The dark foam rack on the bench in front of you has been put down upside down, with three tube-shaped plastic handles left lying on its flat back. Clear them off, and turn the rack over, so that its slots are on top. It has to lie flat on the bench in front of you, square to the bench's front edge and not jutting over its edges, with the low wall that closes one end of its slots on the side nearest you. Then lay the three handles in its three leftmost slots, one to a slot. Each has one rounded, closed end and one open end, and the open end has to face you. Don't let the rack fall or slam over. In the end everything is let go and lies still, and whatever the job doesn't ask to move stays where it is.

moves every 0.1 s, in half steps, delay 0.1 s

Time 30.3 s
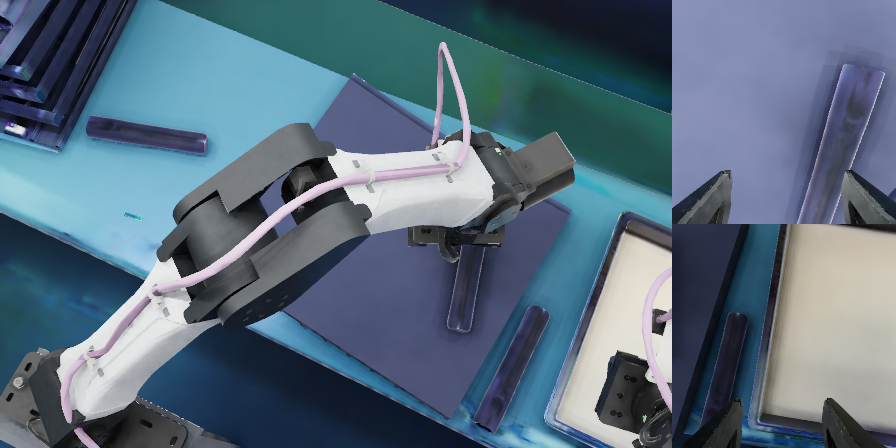C571 R581691276514586549596502471041 L537708321501597522600501495056

L541494473496522500500
L540494476496520500500
L535494476495520498500
L528496479495516498500
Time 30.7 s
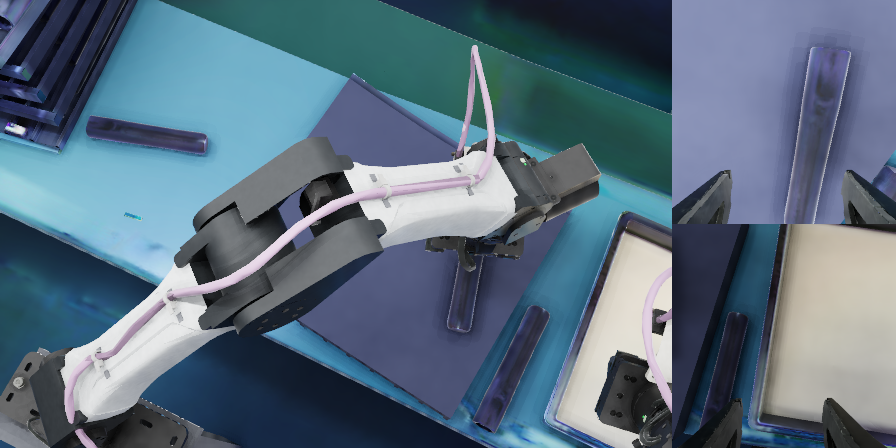C571 R581691276514586549596502471041 L542707320502597522599501488056

L522496481495514498500
L525496482497514497500
L528496483497514497500
L529496483497514497500
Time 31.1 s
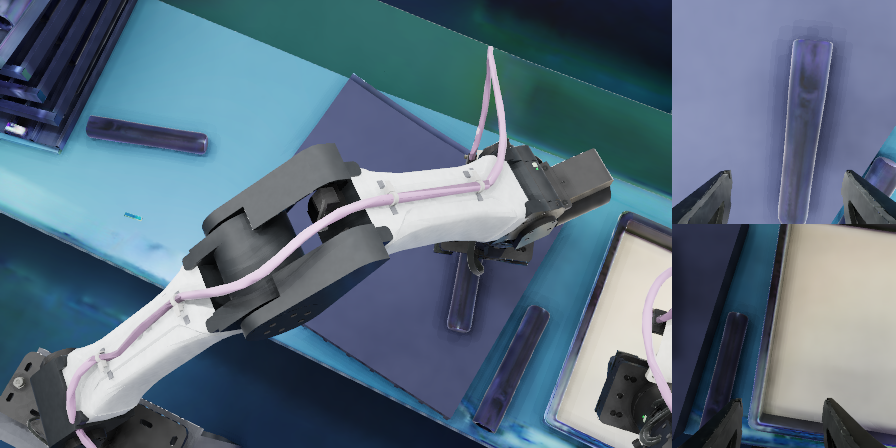C571 R581691276514586549596502471041 L544707318502598522599502483056

L524496485497512497500
L516498486497510497500
L510498489497508497500
L510498489497506497500
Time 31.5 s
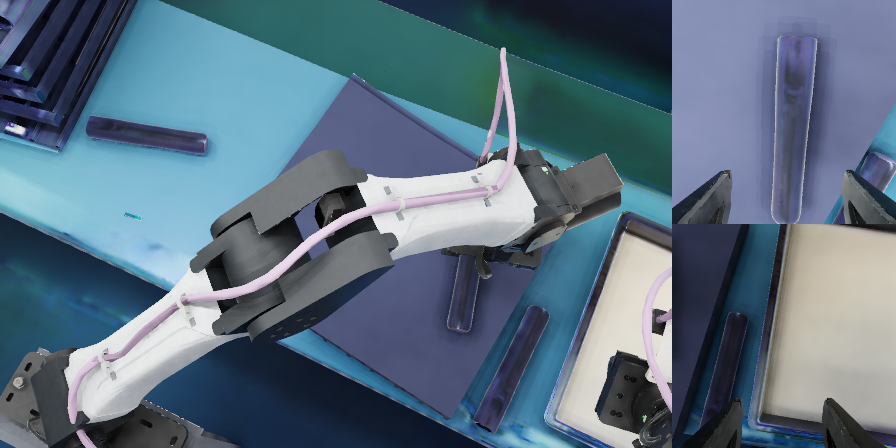C571 R581691276514586549596502471041 L545707318502598522598502481056

L511498491497506497500
L511498491497506497500
L509498491497506497500
L508498494
L505498498
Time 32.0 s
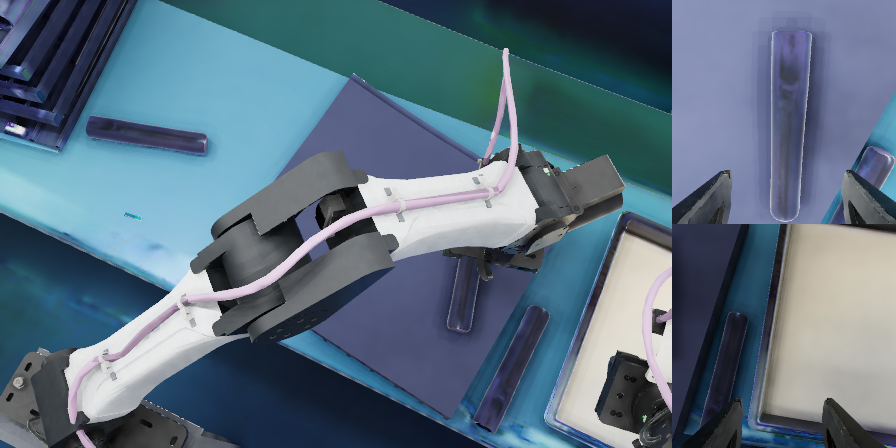C571 R581691276514586549596502471041 L546707316503598520598501479056

L504498500
hold
hold
hold
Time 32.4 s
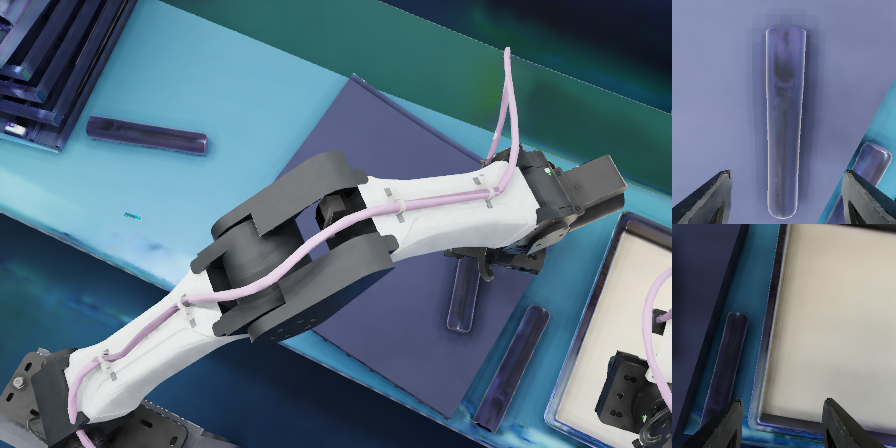C571 R581691276514586549596502471041 L547707316504598520598500478056

hold
L497530497500502500500
L495560494500504500500
L492566492
L490576491499506503500
L492568492
L496560495
